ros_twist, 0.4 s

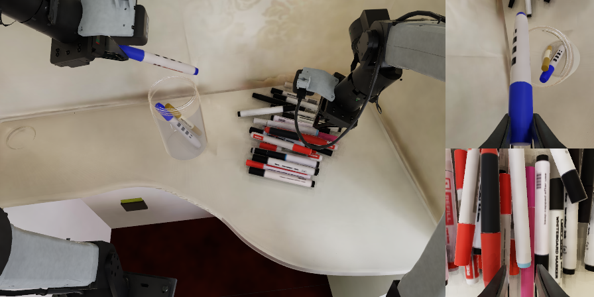R 381 -116 73, 13 36 -92, 98 -19 6, 21. L 300 223 298, 46 -30 -84, -89 -9 -45, 16. Camera -57 -6 600, 54 13 -83, 15 -99 -6

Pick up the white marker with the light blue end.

right_twist: {linear: {x: 0.009, y: 0.006, z: -0.023}, angular: {x: -0.01, y: 0.04, z: 0.00}}
right_gripper: {position: 0.021}
left_twist: {linear: {x: -0.011, y: 0.028, z: 0.002}, angular: {x: 0.07, y: -0.02, z: 0.07}}
left_gripper: {position: 0.000}
